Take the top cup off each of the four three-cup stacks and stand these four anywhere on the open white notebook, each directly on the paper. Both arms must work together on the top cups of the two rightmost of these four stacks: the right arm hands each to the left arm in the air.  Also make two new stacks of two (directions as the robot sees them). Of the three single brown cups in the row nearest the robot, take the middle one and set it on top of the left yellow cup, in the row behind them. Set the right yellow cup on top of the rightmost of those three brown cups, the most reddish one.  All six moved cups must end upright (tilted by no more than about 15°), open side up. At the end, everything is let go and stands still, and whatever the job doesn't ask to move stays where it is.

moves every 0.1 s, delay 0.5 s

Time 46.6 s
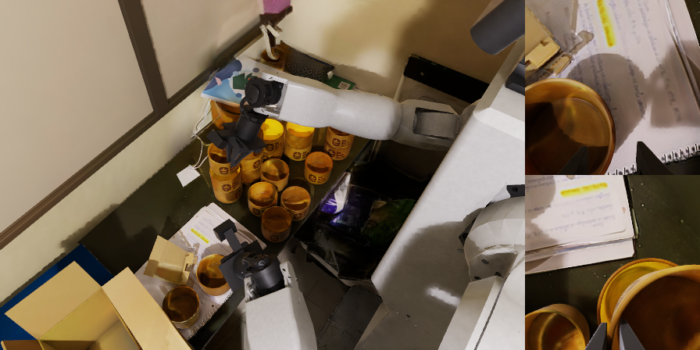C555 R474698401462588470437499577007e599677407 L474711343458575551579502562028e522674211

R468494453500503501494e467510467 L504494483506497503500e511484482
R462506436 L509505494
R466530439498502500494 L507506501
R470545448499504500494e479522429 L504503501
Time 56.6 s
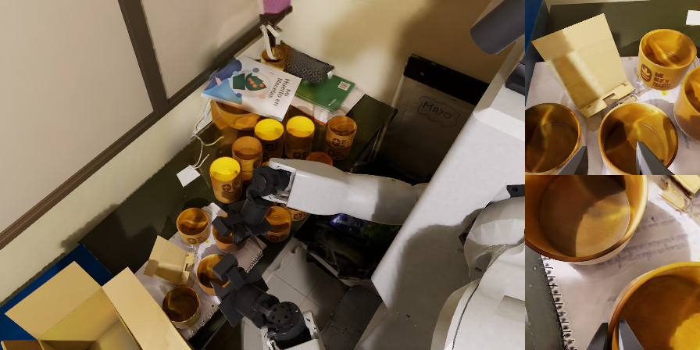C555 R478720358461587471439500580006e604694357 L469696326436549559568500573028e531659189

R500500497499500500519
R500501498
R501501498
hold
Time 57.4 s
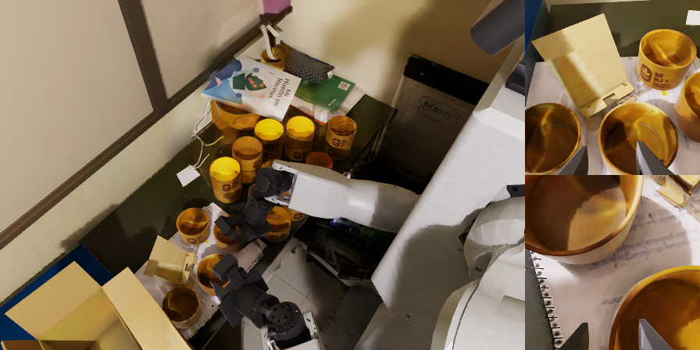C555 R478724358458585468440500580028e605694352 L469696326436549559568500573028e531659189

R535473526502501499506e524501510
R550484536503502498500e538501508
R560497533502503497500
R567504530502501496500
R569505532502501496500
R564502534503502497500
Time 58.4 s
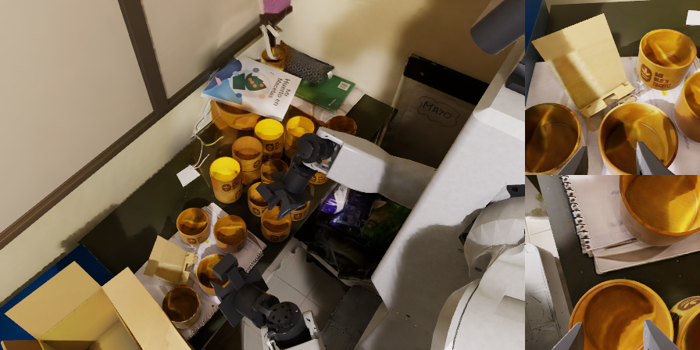C555 R505712375459587471442500582033e626693358 L469696326436549559568500573028e531659189

R506499500e507497506
Re503498506
hold
hold
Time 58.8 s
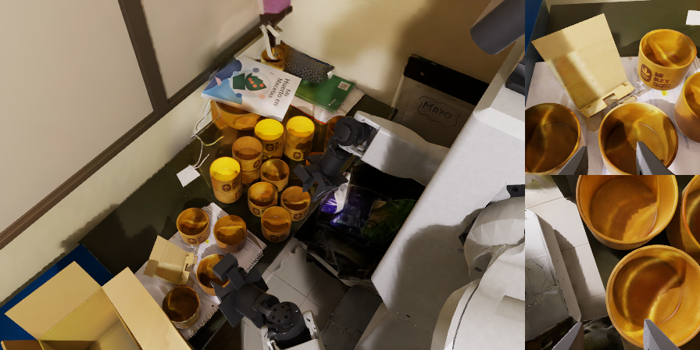C555 R527712387461589475445500584033e644690361 L469696326436549559568500573028e531659189

hold
hold
hold
hold
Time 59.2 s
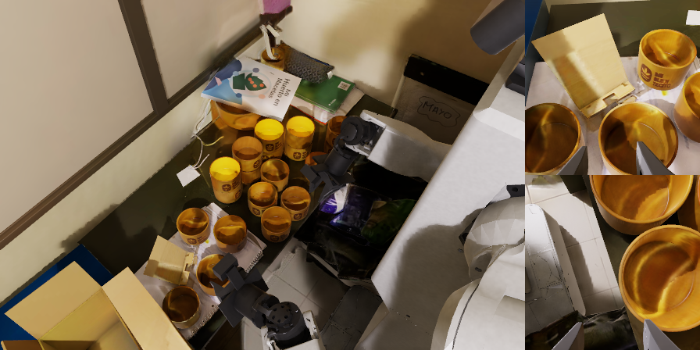C555 R530713387462589473444501583033e647689361 L469696326436549559568500573028e531659189

R494508498
R490516497
R485525494501500499500
R483529492
R485526492
R490520495
R495512497
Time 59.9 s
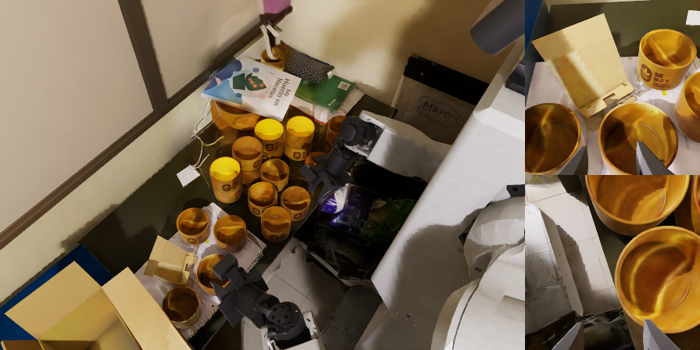C555 R528714387462589474445500583033e647689361 L469696326436549559568500573028e531659189

R497507498
R498503499500500500467
R499502500500500500467
R500501499500499500481
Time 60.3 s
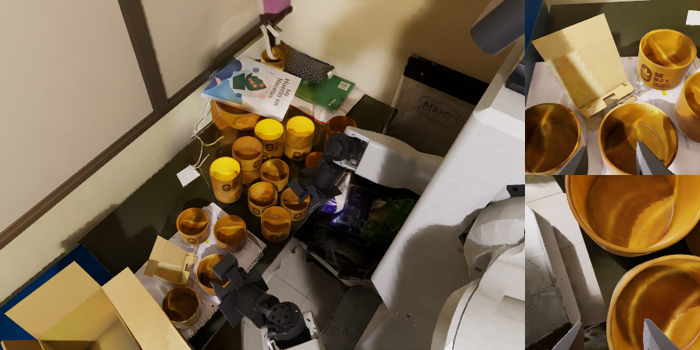C555 R523724385462589475445500583033e642691358 L469696326436549559568500573028e531659189

R501501499500499500495
R501501499500500500495
R501501499499500500495
R502489500
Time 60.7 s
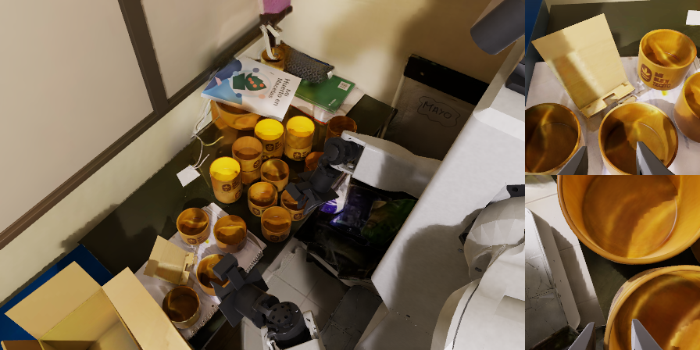C555 R521726384462589475445500583013e641691357 L469696326436549559568500573028e531659189

R504477502
R507456502
R508443505
R487452512
R466469516
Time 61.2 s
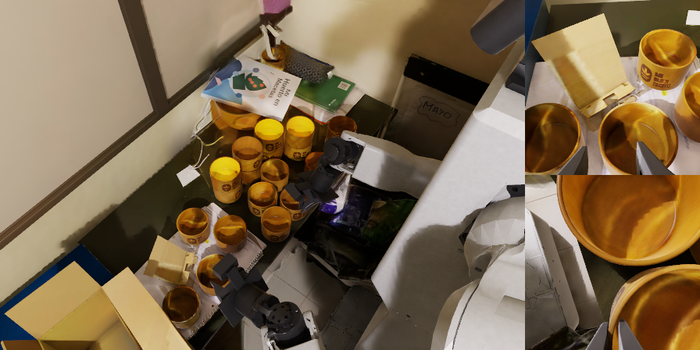C555 R521726384462589475444500583006e641691358 L469696326436549559568500573028e531659189

R459488515
R464497507
R481500504
R495502499
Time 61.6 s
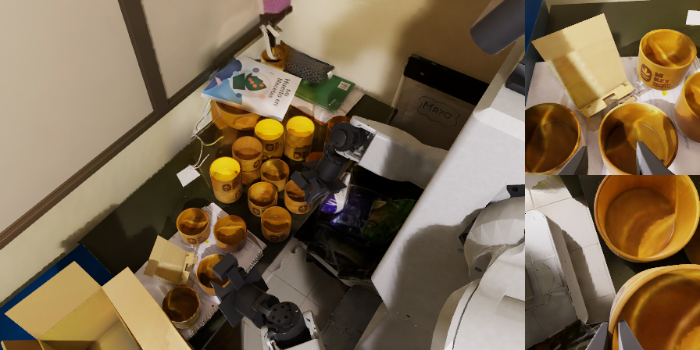C555 R524710383463589473444502583006e641691363 L469696326436549559568500573028e531659189

hold
hold
hold
R488502499
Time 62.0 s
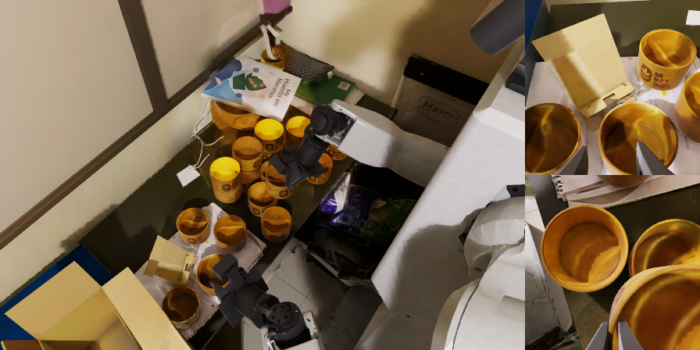C555 R510705389462589475444499583006e629692371 L469696326436549559568500573028e531659189

R476504497
R472510497500500501495
R472509499
R485510499
R494508500
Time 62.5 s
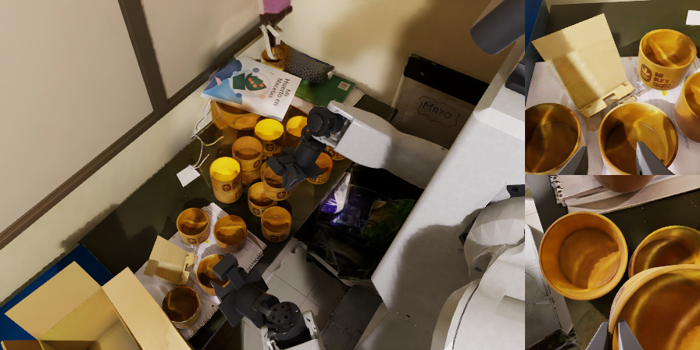C555 R510706388462589475444500583006e627692370 L469696326436549559568500573028e531659189

R499503499500499501523
R499501500500500501523
R500501500500500500519
hold
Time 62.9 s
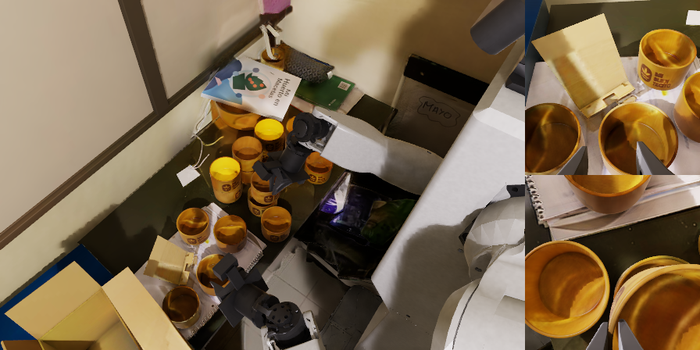C555 R501710388461589475445499583006e620693369 L469696326436549559568500573028e531659189

hold
hold
hold
R504490503
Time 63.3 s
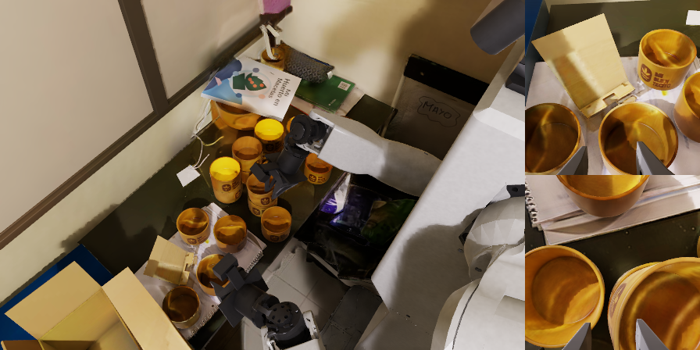C555 R500711388461589475444499583026e619693369 L469696326436549559568500573028e531659189

R509480506
R518479521500500500507
R525484539501500500507
R527504552
R525521552501500498500
R520526539e519492522
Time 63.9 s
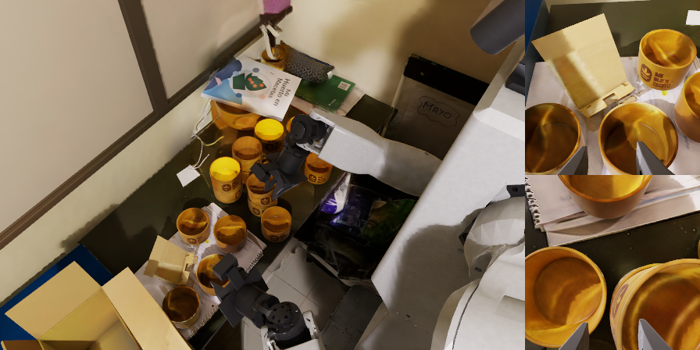C555 R500709387461588474444499583028e620693370 L469696326436549559568500573028e531659189

R515520527e518492522
R510509514
R504503509
hold
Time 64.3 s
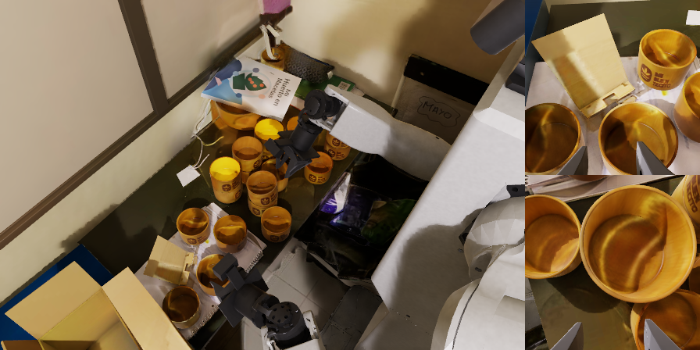C555 R509705403460588475444498583034e625691377 L469696326436549559568500573028e531659189

hold
hold
hold
hold
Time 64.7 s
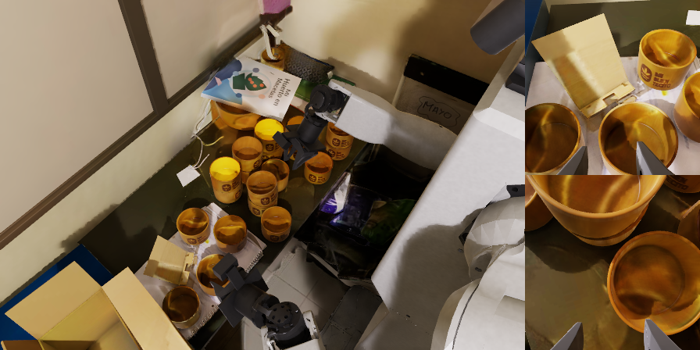C555 R514711413462589475444500583034e630689383 L469696326436549559568500573028e531659189

hold
R497508496
R494517494
R491528489
R490534487498500499500e496503492
R491529489e497502496
R493522493
R495512500
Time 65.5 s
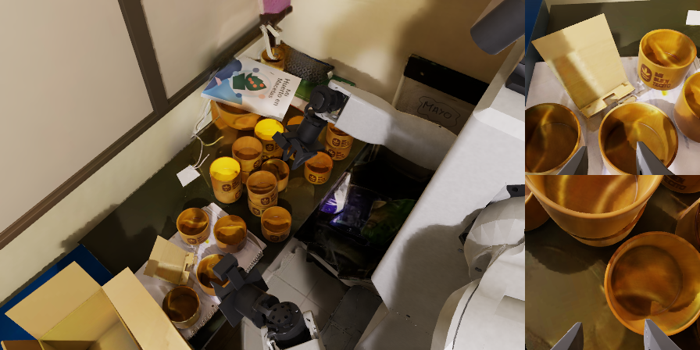C555 R513712412462589475444499583034e630689382 L469696326436549559568500573028e531659189

R497506501
R498501501500501501466
R499500502501501501466
R500500501500500500480
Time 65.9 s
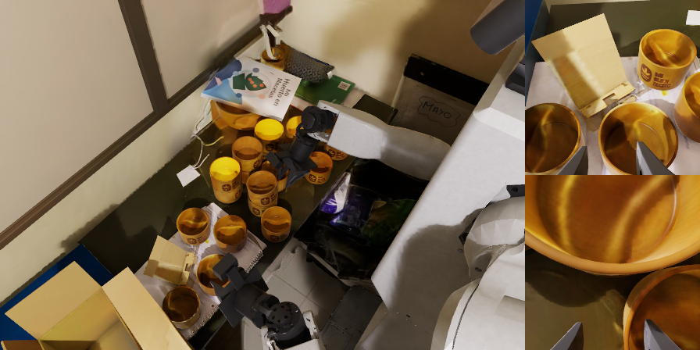C555 R510725406463589473443502582034e628690379 L469696326436549559568500573028e531659189

R500500502500500500495
R500499502500500500495
R501500501500500500495
R504490501
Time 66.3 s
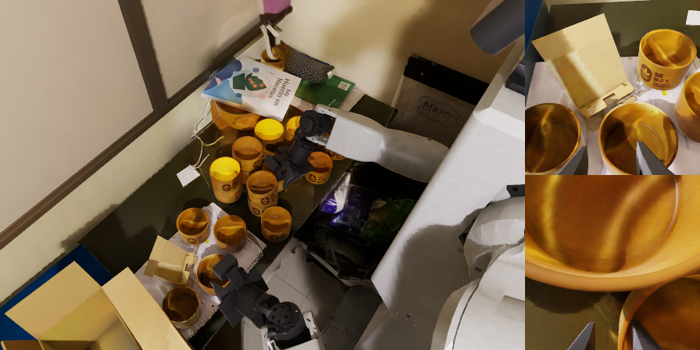C555 R508727406462589474444501583013e628690378 L469696326436549559568500573028e531659189

R508481500
R513463500
R517452502
R528451505e528487526
R536457507e537484527
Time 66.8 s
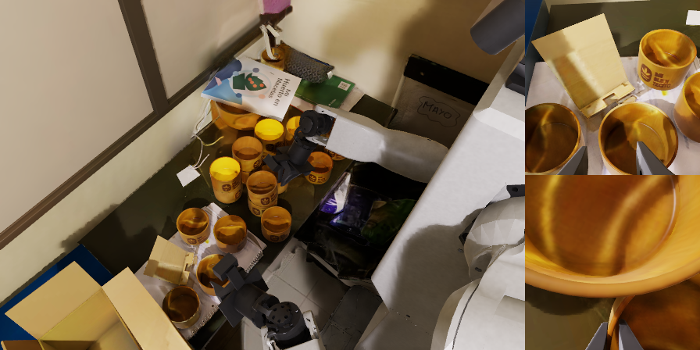C555 R508727406462589474444501583006e628690378 L469696326436549559568500573028e531659189

R554480512
R564499515
R567511511e565479493
R568512508e566475492
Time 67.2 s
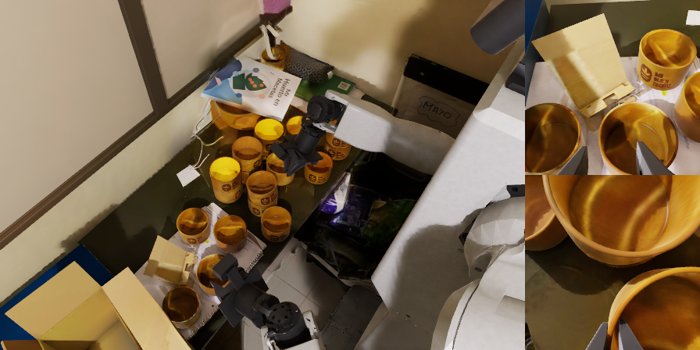C555 R513712406461588473444500583006e633688382 L469696326436549559568500573028e531659189

R556508508e555476496
R544505511e543479498
R524505502
R507502497
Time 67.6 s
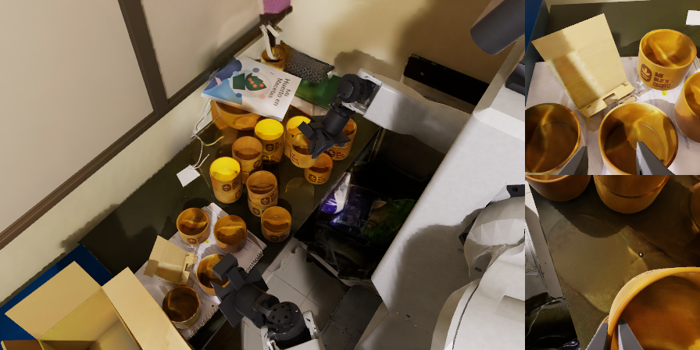C555 R531703412460588475445499584006e649683386 L469696326436549559568500573028e531659189

R498498498
R498498499
R498499499
R498499499
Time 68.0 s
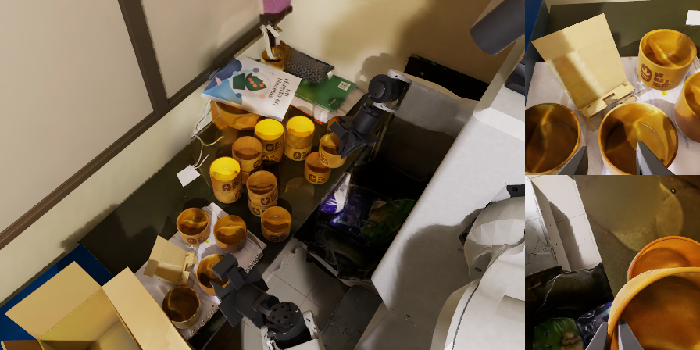C555 R550707415462589474445501583006e667676384 L469696326436549559568500573028e531659189

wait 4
R492502499
R484504500501500500495
R475506501502500501495
R471508504503501501495
R480510504e486505506
R490512503e494502502
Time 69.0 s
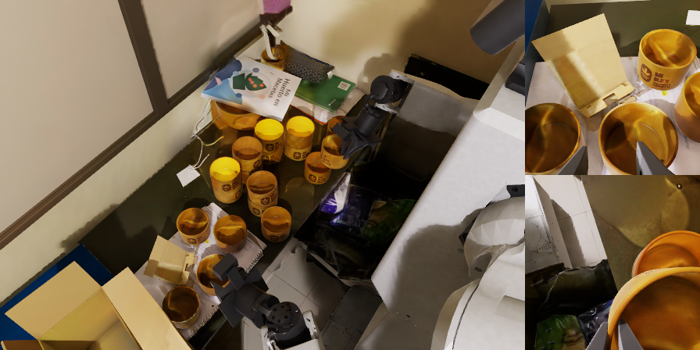C555 R550707414462589474444501583006e667675384 L469696326436549559568500573028e531659189

R499510503
R503508502
R503504501500501500523
R503503501500500500523
